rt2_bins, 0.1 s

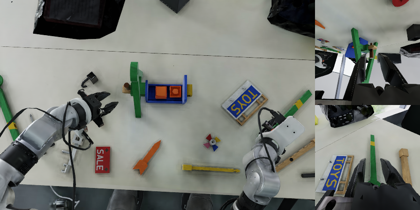R 319 -302 49, 67 -54 -51, -64 -77 -1, 33. L 328 161 88, 53 -51 -68, 65 76 -6, 27. Camera 145 19 834, 24 2 -97, 10 -100 0

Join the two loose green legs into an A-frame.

0 128 127 127 128 128 128 149 128 128 128 128 128 128 163
